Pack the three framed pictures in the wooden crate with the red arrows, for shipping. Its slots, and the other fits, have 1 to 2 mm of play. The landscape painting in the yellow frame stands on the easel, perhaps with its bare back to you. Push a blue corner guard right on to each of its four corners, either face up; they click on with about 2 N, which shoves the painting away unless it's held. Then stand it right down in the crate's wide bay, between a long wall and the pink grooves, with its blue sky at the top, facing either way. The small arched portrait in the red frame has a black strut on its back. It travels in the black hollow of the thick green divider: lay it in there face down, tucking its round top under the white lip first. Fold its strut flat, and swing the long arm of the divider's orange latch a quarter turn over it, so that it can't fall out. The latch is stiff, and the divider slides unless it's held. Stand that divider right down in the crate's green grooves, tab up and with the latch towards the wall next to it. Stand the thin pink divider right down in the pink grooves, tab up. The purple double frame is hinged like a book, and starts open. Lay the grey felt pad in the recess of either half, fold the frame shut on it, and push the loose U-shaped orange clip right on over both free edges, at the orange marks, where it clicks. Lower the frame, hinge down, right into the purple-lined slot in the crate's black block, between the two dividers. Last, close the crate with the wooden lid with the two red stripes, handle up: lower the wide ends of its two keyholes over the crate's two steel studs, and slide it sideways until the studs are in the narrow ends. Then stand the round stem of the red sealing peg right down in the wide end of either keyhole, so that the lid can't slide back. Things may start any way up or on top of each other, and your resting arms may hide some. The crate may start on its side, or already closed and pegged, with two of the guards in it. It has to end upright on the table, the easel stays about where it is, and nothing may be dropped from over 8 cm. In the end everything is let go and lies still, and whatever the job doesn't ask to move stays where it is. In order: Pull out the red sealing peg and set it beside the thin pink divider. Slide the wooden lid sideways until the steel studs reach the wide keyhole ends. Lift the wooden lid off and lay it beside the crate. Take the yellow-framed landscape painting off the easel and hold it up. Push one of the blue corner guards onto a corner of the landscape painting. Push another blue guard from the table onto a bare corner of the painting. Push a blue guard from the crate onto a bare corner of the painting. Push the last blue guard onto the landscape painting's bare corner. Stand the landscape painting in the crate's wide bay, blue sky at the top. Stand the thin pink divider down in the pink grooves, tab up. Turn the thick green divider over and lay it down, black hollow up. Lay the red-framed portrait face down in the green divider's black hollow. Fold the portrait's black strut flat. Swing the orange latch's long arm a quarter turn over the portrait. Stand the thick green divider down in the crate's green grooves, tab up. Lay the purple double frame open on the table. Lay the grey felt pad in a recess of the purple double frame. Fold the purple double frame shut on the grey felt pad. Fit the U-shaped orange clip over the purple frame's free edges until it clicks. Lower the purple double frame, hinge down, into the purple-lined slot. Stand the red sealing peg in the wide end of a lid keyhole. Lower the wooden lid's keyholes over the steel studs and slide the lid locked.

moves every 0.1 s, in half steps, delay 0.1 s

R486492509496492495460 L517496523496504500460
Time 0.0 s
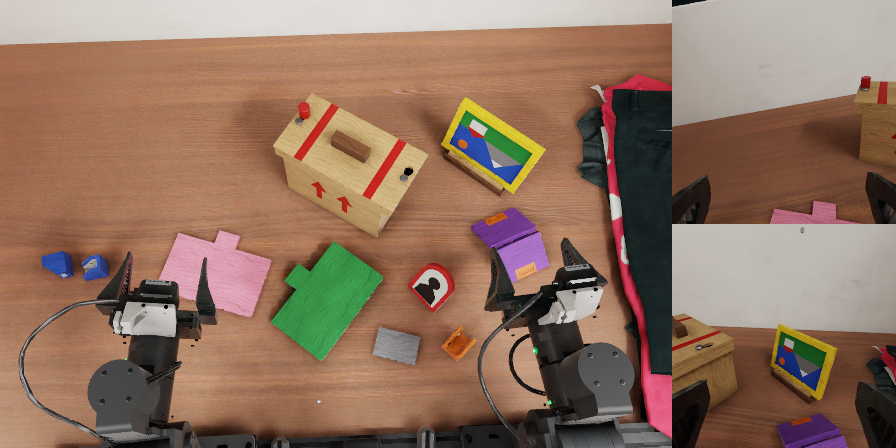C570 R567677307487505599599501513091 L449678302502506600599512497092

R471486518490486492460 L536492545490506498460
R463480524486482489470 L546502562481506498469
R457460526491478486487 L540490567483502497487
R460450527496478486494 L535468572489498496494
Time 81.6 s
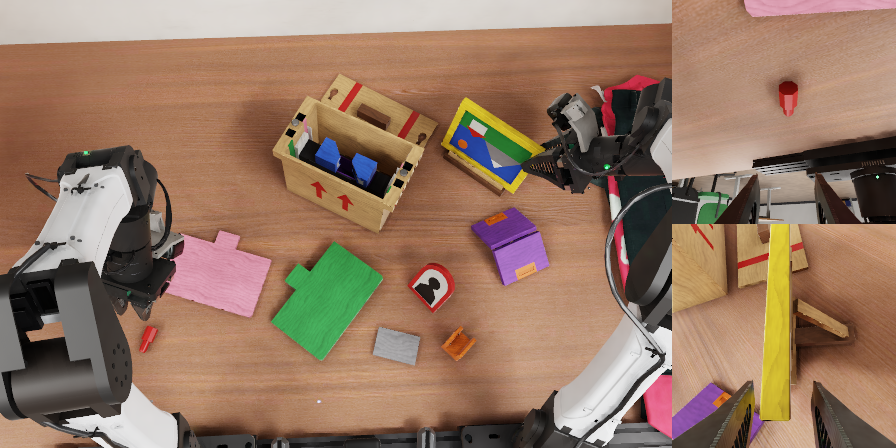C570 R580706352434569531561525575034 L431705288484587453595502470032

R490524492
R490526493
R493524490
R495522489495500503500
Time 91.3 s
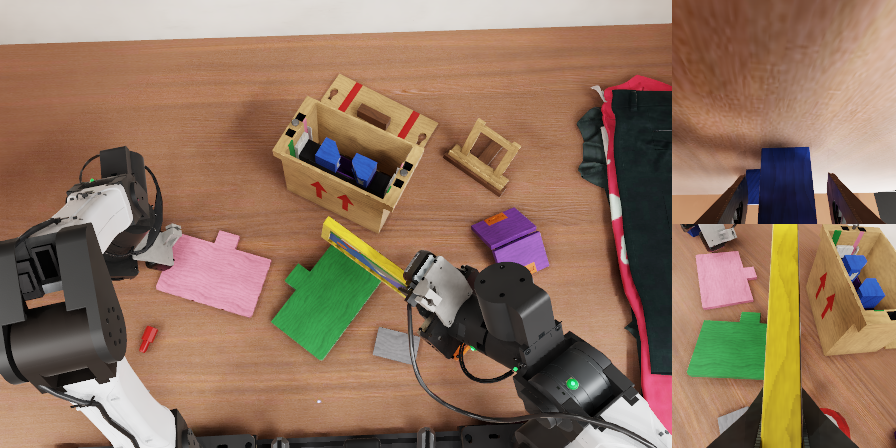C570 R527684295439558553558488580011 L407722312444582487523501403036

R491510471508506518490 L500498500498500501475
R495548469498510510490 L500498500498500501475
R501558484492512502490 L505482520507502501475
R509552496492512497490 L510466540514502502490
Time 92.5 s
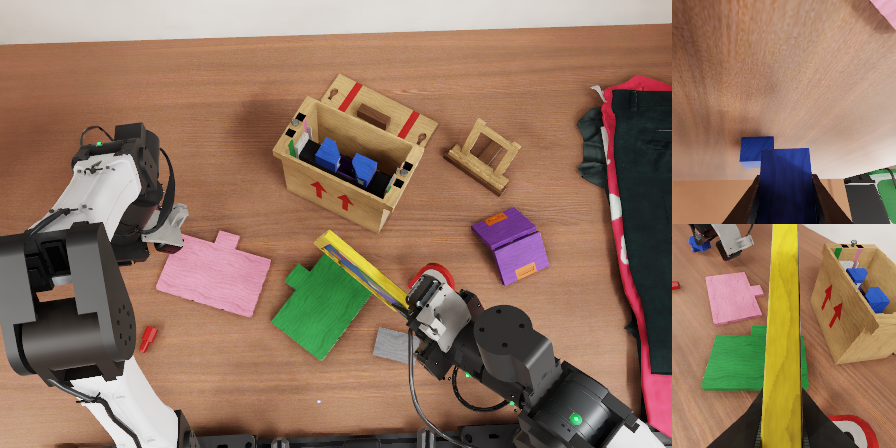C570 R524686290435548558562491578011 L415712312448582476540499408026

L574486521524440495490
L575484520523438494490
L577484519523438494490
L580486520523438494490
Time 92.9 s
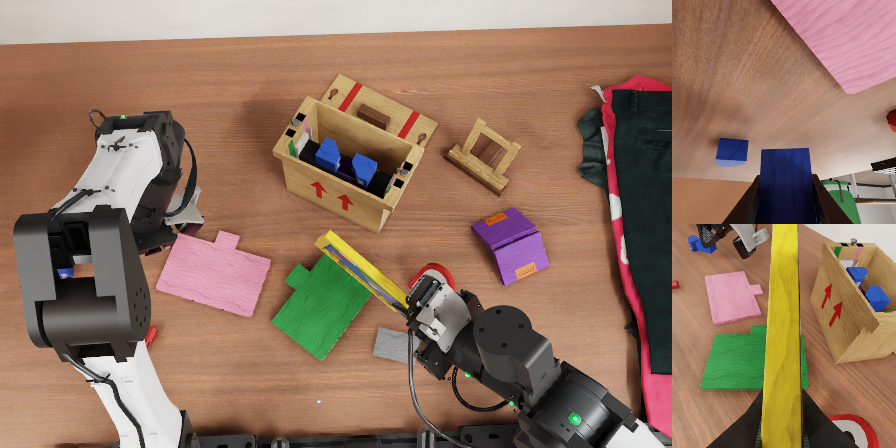C570 R524686290435548558562491578011 L424710313455583468561502420026

L583486517521438493490
L585486516518438492490
L584484514518438492490
L585484516518438492490
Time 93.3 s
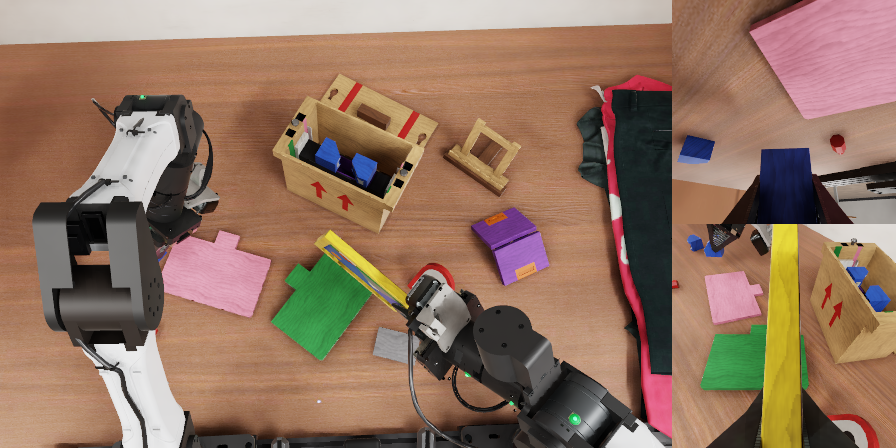C570 R524686290435548558562491578011 L435708314467586462580505440026

L584482514515438491490
L584484514514438491490
L585484512514438491490
L585482512512440492490
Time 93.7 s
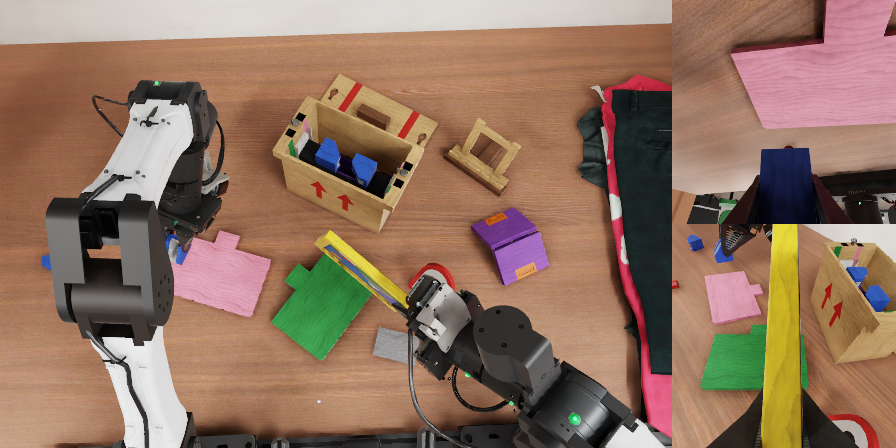C570 R524686290435548558562491578011 L445706315479589459594506465026

L586470511515440489490
L586460513517440490490
L586460513516438488490
L587458517518438487490
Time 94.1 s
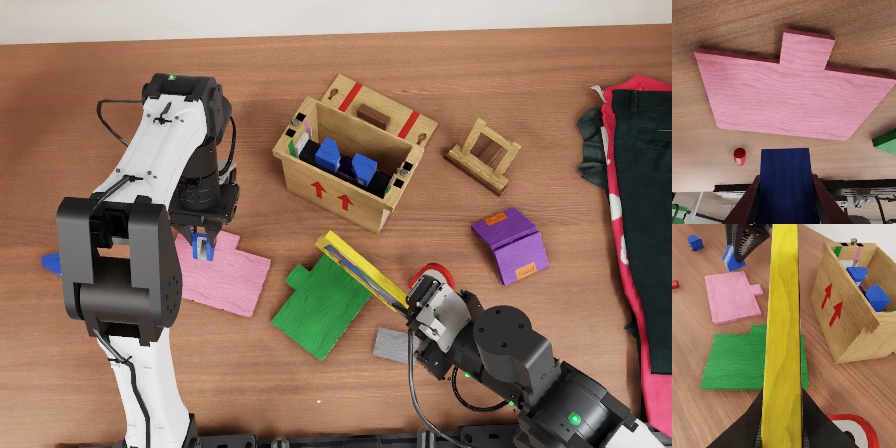C570 R524686290435548558562491578011 L455705315493591459600505492026

L585462507515438489490
L584462501513440490490
L585458498513440490490
L584458496510440489490
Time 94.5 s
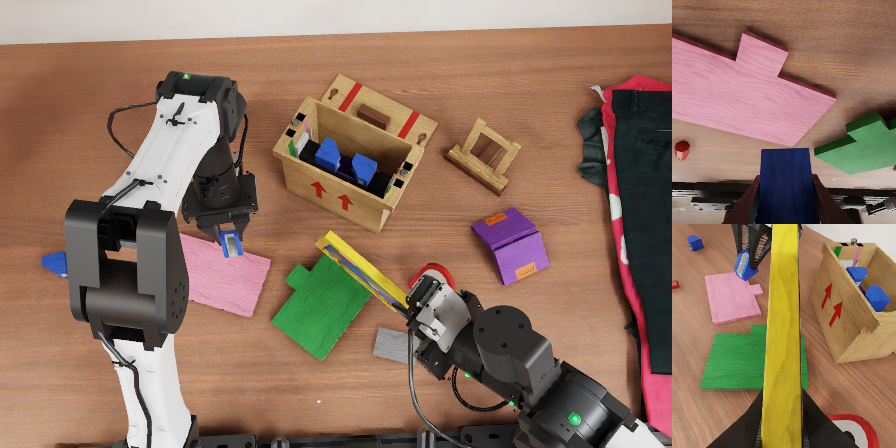C570 R524686290435548558562491578011 L466704316506593463598502520026

L582458497509438487490
L582458497509438487490
L582458502509438487490
L581458504511442486490
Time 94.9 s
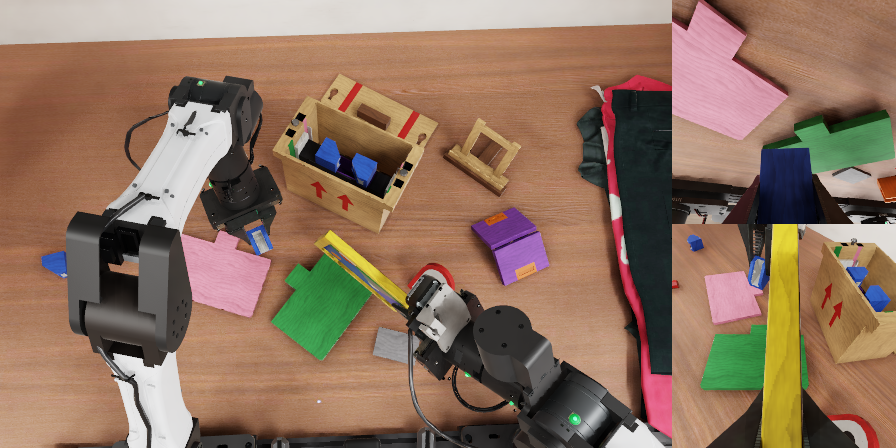C570 R524686290435548558562491578011 L476702317518594471589498546026

L563462502508456488490
L553460491504462489490
L548460489504468489490
L547460487504472489490
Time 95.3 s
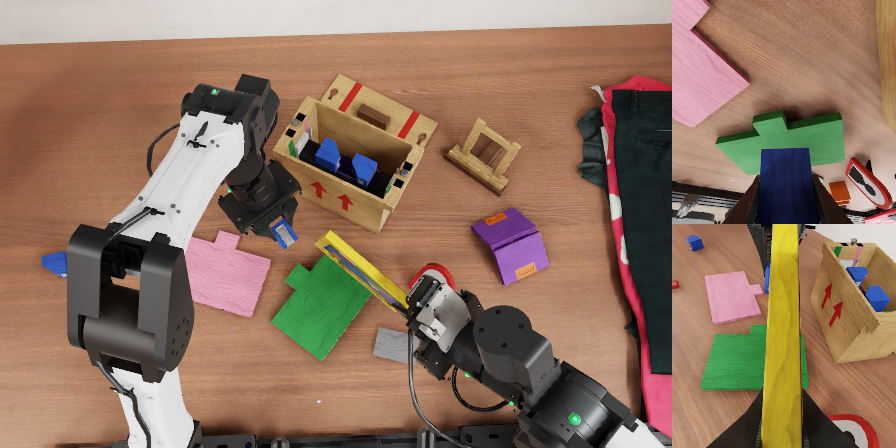C570 R524686290435548558562491578011 L485700318526594479576493565026

L543460489505476491490
L537462489505478491490
L533466489505482491490
L526470484501484493490
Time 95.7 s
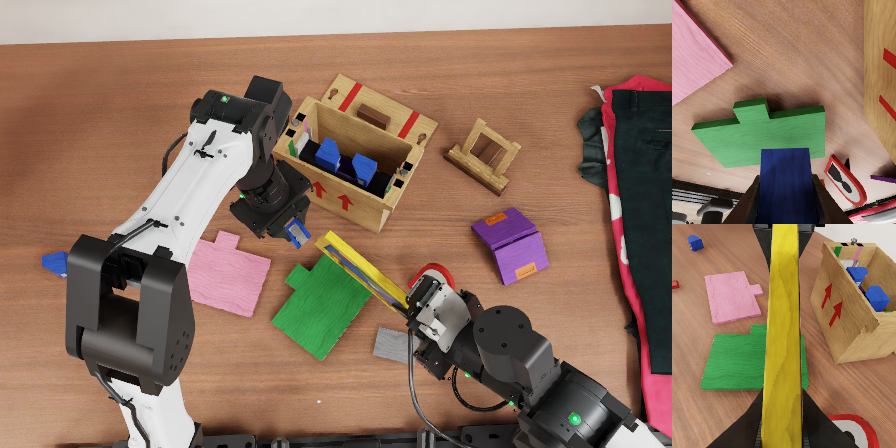C570 R524686290435548558562491578011 L489699318528594483569492572026

L524472480497486495490
L524474476496486495490
L521474479497490495490
L518474483499492494490
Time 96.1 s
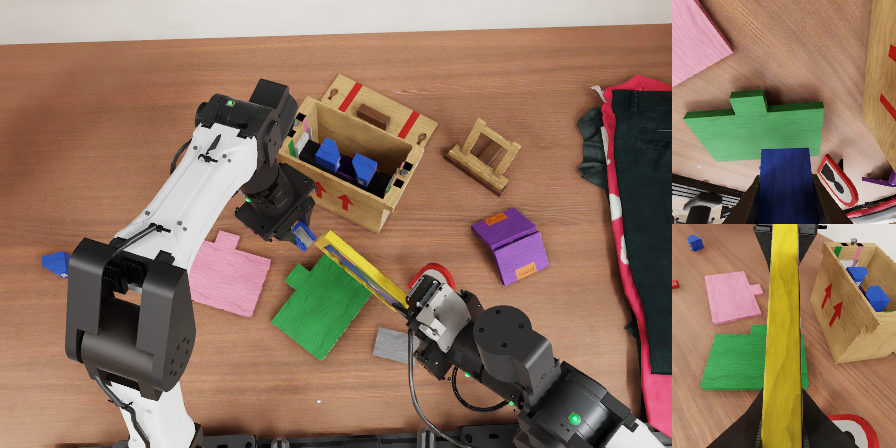C570 R524686290435548558562491578011 L491699317529594482565495576026

L516472488502496495490
L515472489504498494490
L515472489504498494490
L513472490504498494490
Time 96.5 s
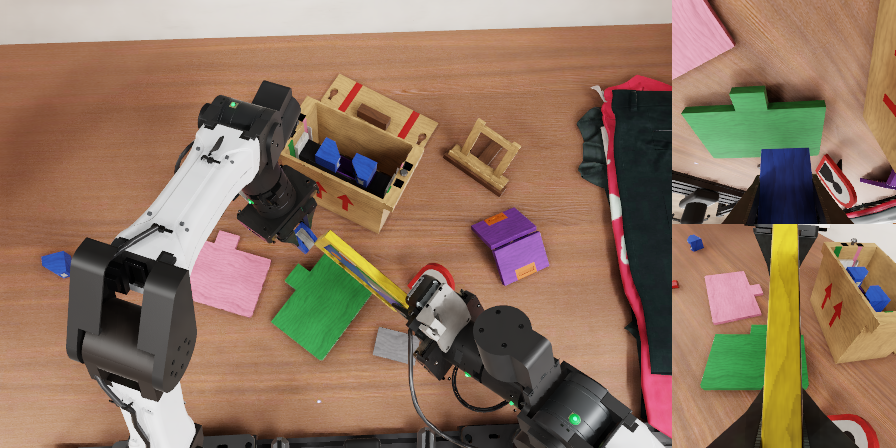C570 R524686290435548558562491578011 L491698316529594482563496578026

L512474492504500494490
L508486494
L505496496
hold
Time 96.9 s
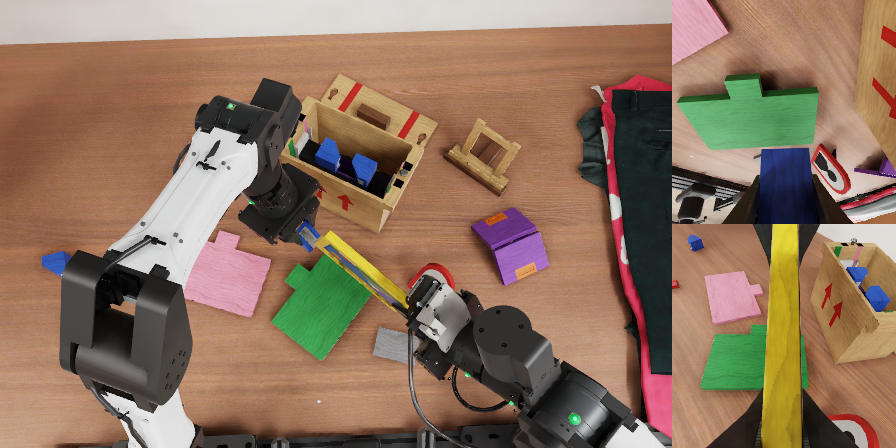C570 R524686290435548558562491578011 L493695315531594484563492578026

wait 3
L501494506502500499490
L503488512505500497490
L505486511505500497490
L505484511505498497490
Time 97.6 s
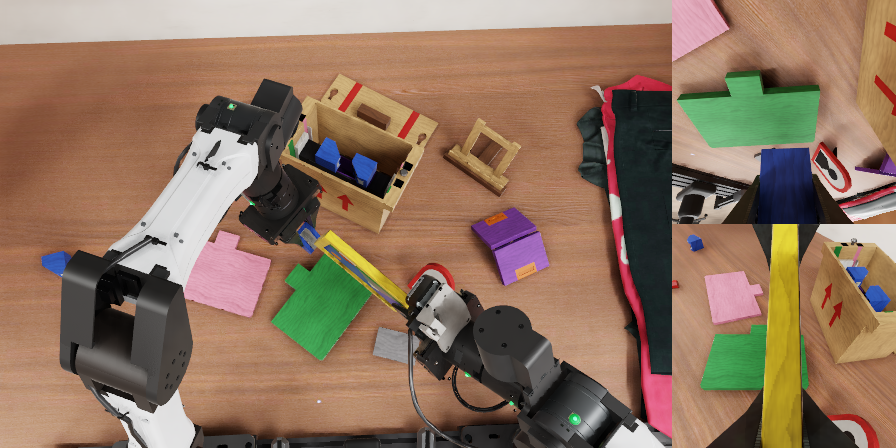C570 R524686290435548558562491578011 L493695315532593484562493578026

L507480510505498497490
L508476507505498497490
L510474507507498497490
L510472508507496497490
L511474506508496498490
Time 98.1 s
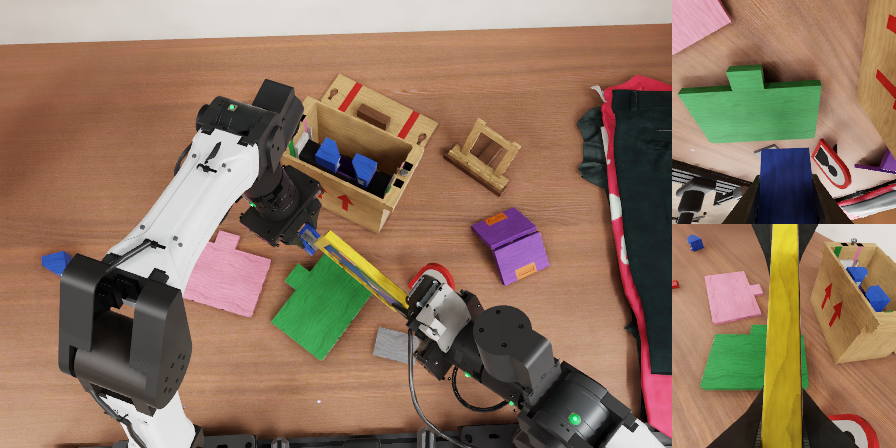C570 R524686290435548558562491578011 L494693314532593484562492578026

L513476505506498499490
R500502500499500498490 L520474500505500497490
R502506499 L524472495505500496490
R502506499 L528468494506500495490
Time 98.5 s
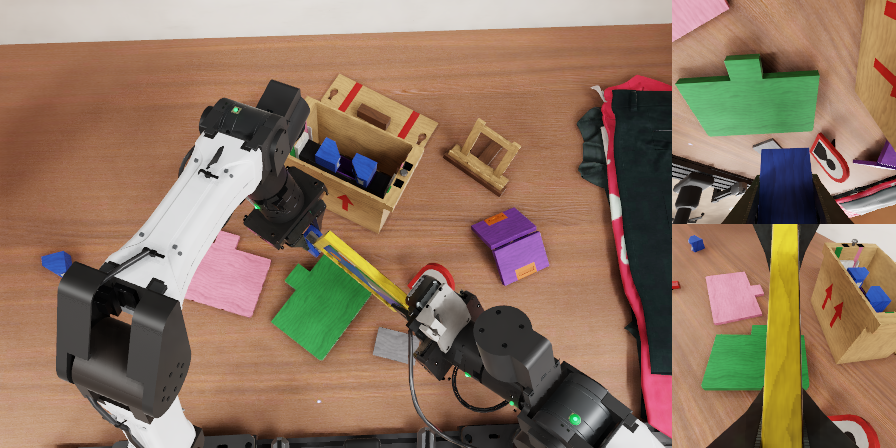C570 R524686290434548558562491578011 L496692312532593484562492578027

R502506499 L528466494506500495490
R502510499498500496490 L527472487502500495490
R502512499 L526478484499500494490
R502514499497500495490 L522482485499500494490
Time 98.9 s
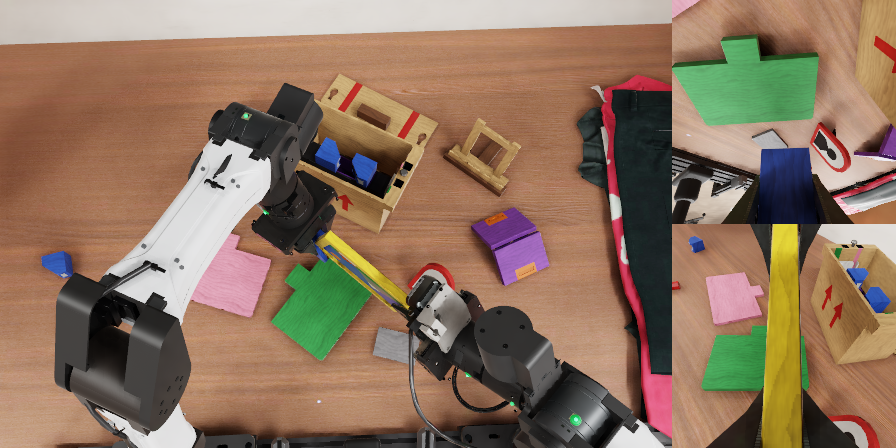C570 R524686290434548558562491578011 L498690310532593485562492578027

R504516498496500495490 L524480485498500492490
R504516498496500495490 L526480484497502488490
R502512499 L521486488496502491490
R500506500498500496490 L516492492497500493490
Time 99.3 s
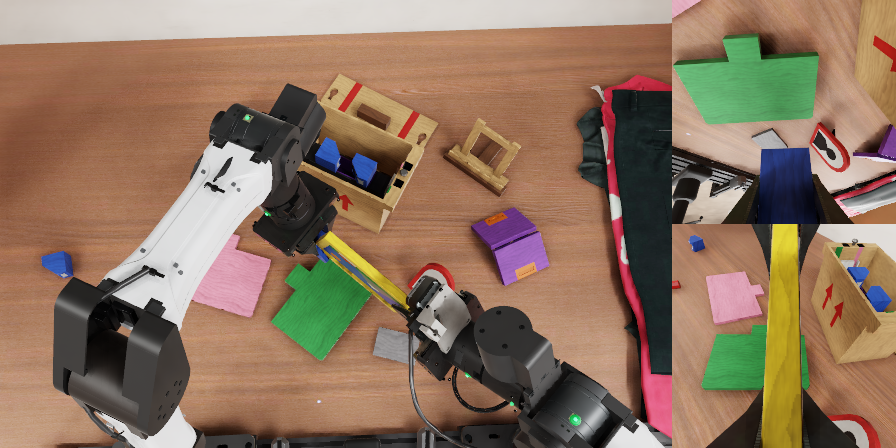C570 R524686290434548558562491578012 L499689309531594486561492578027

R500502500 L512494497497500495490
R500498500500500500490 L506496499498500496490
R499496503 L504498500
R501496502 L504498500
R501496502 L504498500
R498496501 L504498500
R498496501 L504498500
R498496501 L504498500
R498496501 L504498500
R498496501 L504498500
R499496503 L504498500
R501496502 L504498500
R498496501 L504498500
R498496501 L504498500
L504500500
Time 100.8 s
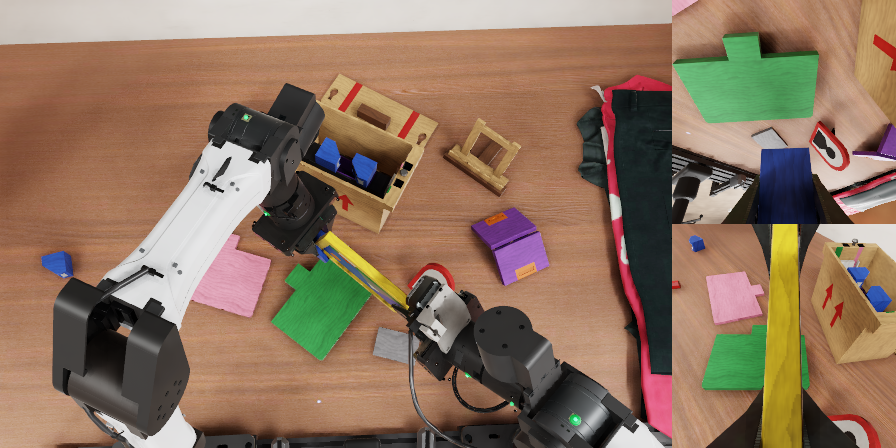C570 R524686290434548558562491578012 L498689309532594485561491579027

L504500500
L504500500
L504500500
R502506499499500498490 L514492491497502495490
R503516497497500495490 L524486480496506491490
R503518497497500495490 L523492474495510489490
R505520497497500493490 L523500469493514490490
R505520497497502493490 L523500469495514489490
R505520497497502495490 L523500469495514489490
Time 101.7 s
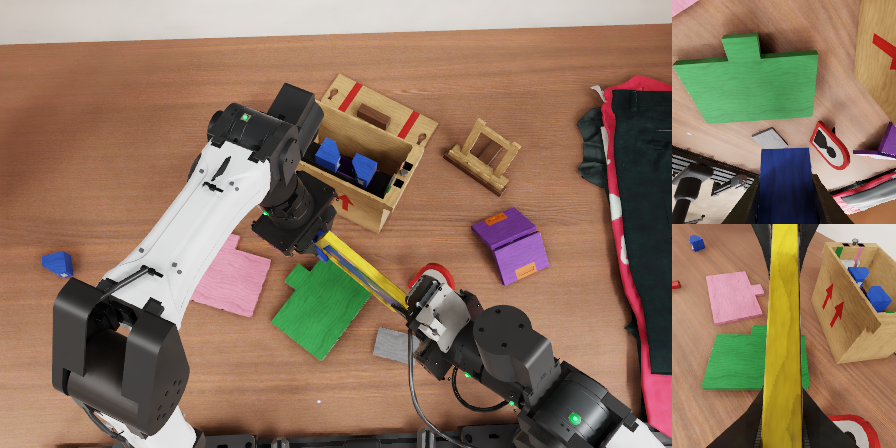C570 R524686290434549558562491578012 L498689309532594485562491578027

R504520500497502495490 L524500476491506491490
R505520502497502495490 L528500485489500494490
R505520502497502495490 L528498485485494496490
R504518500 L528498485483490497490
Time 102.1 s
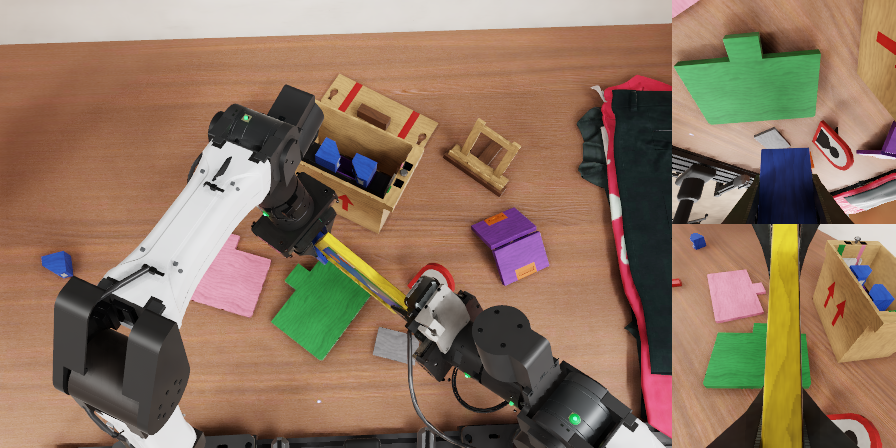C570 R524686290434550557561491578012 L498689309532593484563492578027

R504516500 L526490479490494493490
R507514501 L524484476498500490490
R504514500 L526478479501504488490
R504514500 L527472483502506486490
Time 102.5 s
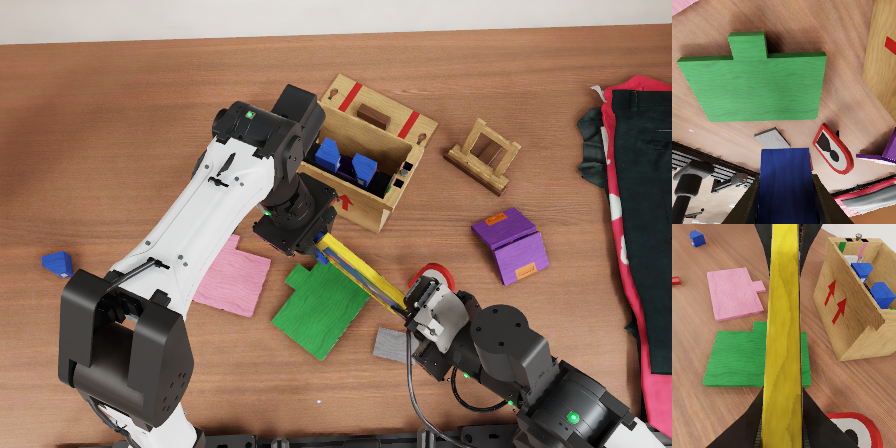C570 R524687290435550557561491578012 L498690309531593482561495579027

R504514500 L527472481502506486490
R504514500 L527472481502506486490
R504508500 L522476485501506488490
R503504501500500500490 L516478488502504490490
R503500501 L513482490503504492490
R500496500503500501490 L508484494504502494490
R500492500 L505486496505502496490
R500490500503500503490 L501490497504502498490
R501490502 L501488497
R501490502 L501488497
R501490502 L501488497
R500490500 L501488497
R500490500 L502488499
R500490500 L502488499
R499490503 L501490497
R499490503 L502490499
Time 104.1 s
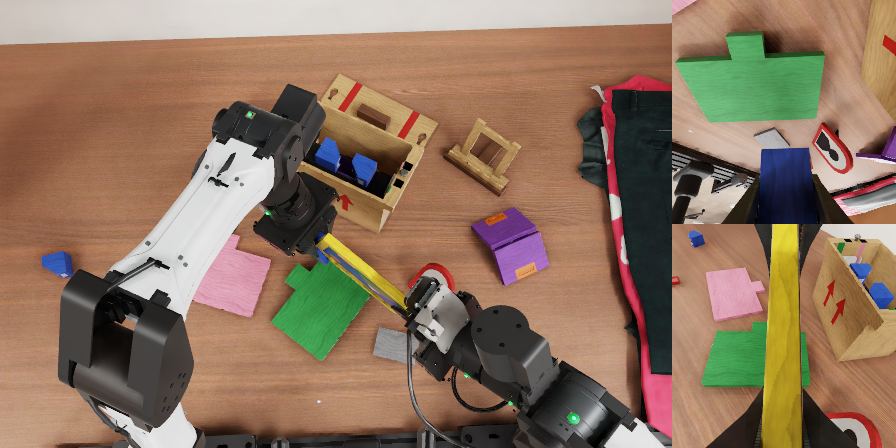C570 R524687290435550557561490578012 L499690309531593483561494579027

R498492501 L502492499
R498494501 L502494499
R498494501 L502496499
R499496503
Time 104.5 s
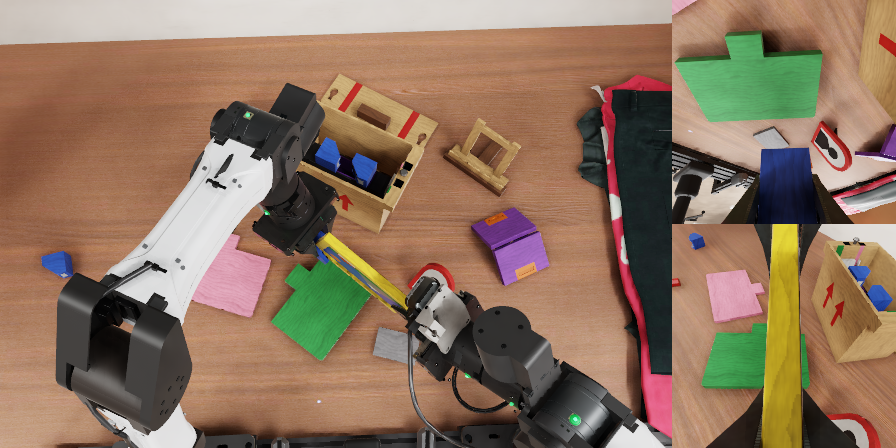C570 R524686290434549558561490578012 L498689309531593483561493579027

R499496503
R501496502
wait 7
R500506500497500499490 L513492490499502494490
R501516497496500495490 L526484479499504487490
R503518497496500495490 L528484480500508485490
R503522497495500494490 L532484479501512482490
R503524497493500494490 L532488479499512483490
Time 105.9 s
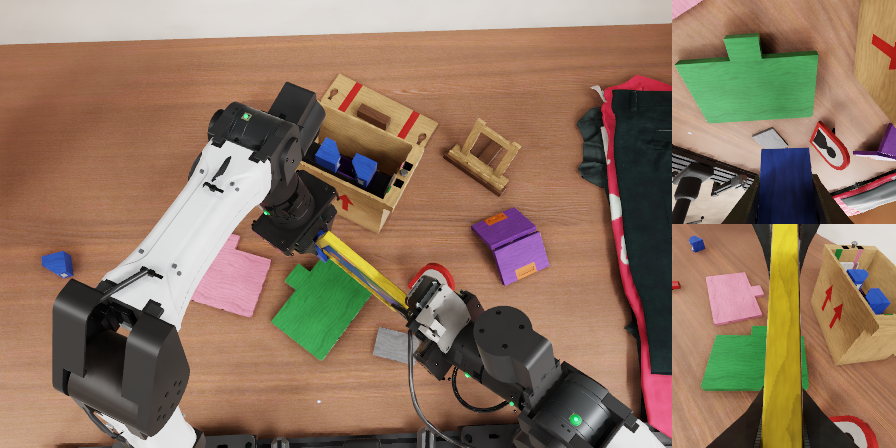C570 R524685290434548558562490578012 L498688310531594486562491578027

R502524495493500494490 L531488477499514483490
R501526493493498494490 L527490472491506486490
R502526495493498494490 L522492468486498489490
R501526493493498494490 L522492466482492491490
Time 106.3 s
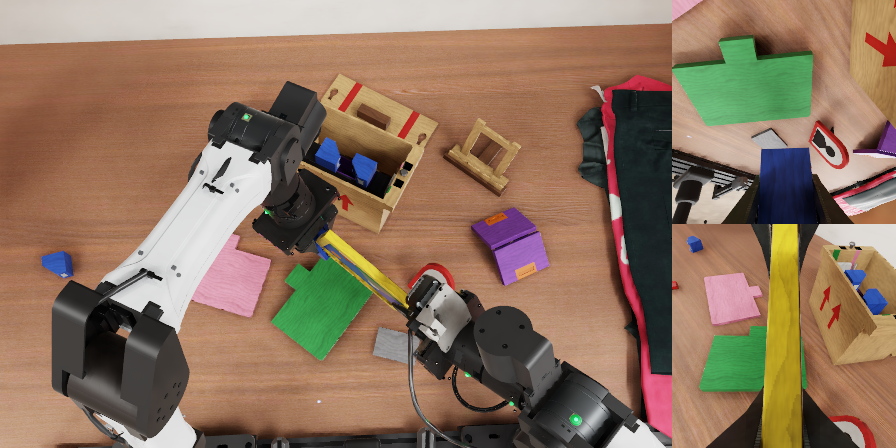C570 R524685290435548559562490578012 L499688310531594487563490577027

R501526493493498494490 L521492464481488491490
R502526495493500494490 L523492469484492490490
R505526496493500494490 L528492474490498487490
R505526496493500494490 L528492476493504485490
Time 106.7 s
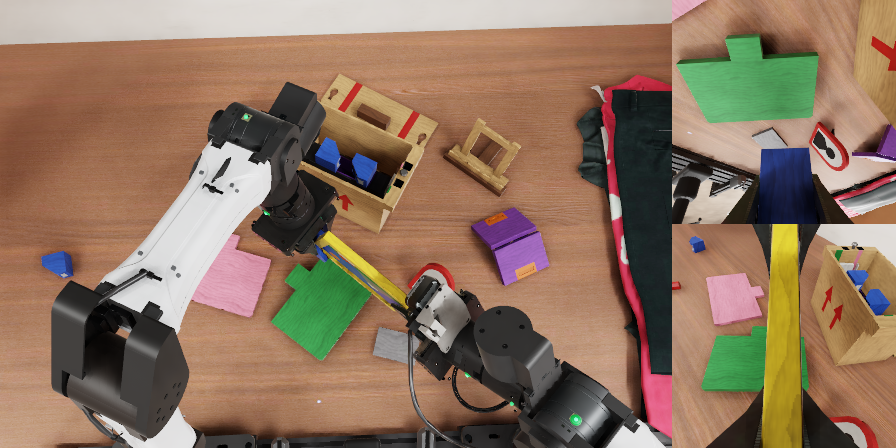C570 R524685290434548558562490578012 L498688309531594486561492579027

R505526496493500494490 L528492476493508485490
R505526496493500494490 L528492476493508485490
R505526496493500494490 L528492476493506485490
R503522497496500495490 L522496481494504487490
R503516497 L518498483495504489490
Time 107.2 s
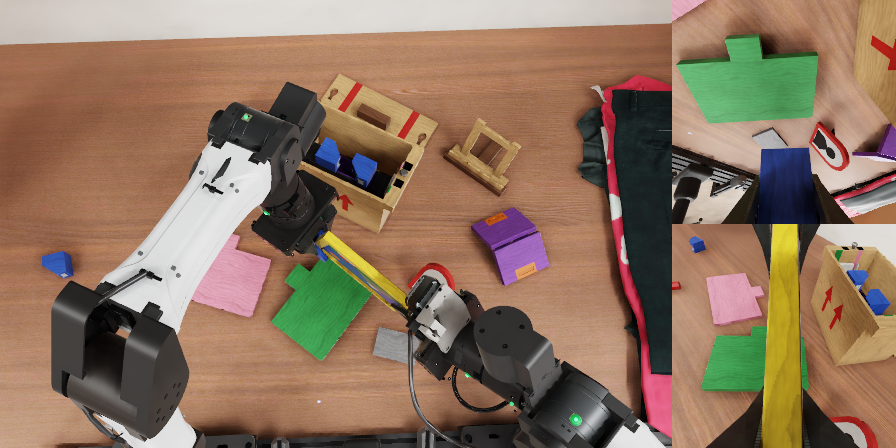C570 R524685290434548558562490578012 L498688309531594486561492578027

R501514497 L513502485494502492490
R501510497497500499490 L510504489495502494490
R500506500 L505506491496502495490
R499502498 L502510495
L502508495
L503508492
L503508492
L503508492
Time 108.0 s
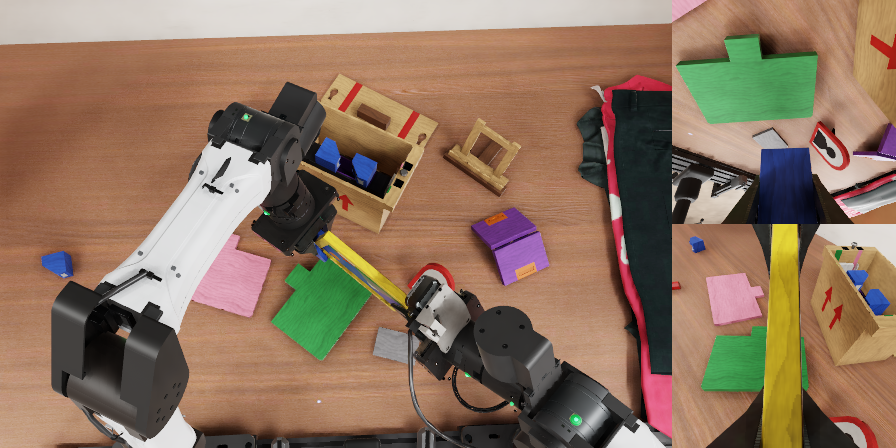C570 R524685290434548558562490578012 L498688309531594486562491578027

L501508493
L501510493
L501510493
L501508493
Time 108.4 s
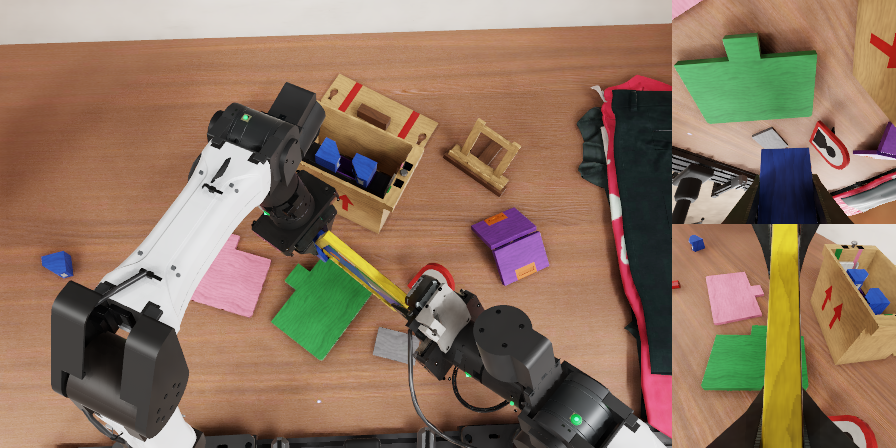C570 R524685290435549558562490578012 L498688309531594486562491578027

L501504493
L502504495
L502502495
L502502495
